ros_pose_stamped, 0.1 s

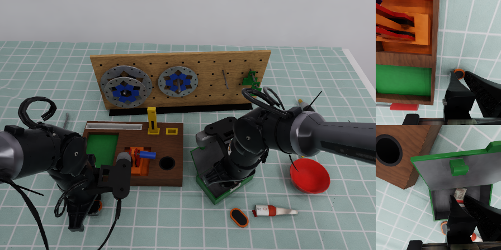R 317 -72 17, 15 9 -98, 47 -88 -1, 26. L 248 210 19, 2 -1 -100, -100 -7 -2, 26. Camera 34 32 551, 63 -2 -78, 0 -100 3
right_pose: {position: {x: 0.3170, y: -0.0721, z: 0.0165}, orientation: {x: -0.966, y: -0.243, z: -0.085, w: 0.027}}
right_gripper: {position: 0.0256}
left_pose: {position: {x: 0.2482, y: 0.2096, z: 0.0191}, orientation: {x: -0.730, y: 0.683, z: -0.010, w: 0.003}}
left_gripper: {position: 0.0264}

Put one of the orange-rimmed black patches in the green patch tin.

right_pose: {position: {x: 0.3178, y: -0.0768, z: 0.0531}, orientation: {x: -0.967, y: -0.236, z: -0.094, w: 0.031}}
right_gripper: {position: 0.0000}
left_pose: {position: {x: 0.2445, y: 0.1936, z: 0.0437}, orientation: {x: -0.698, y: 0.716, z: -0.028, w: 0.012}}
left_gripper: {position: 0.0000}
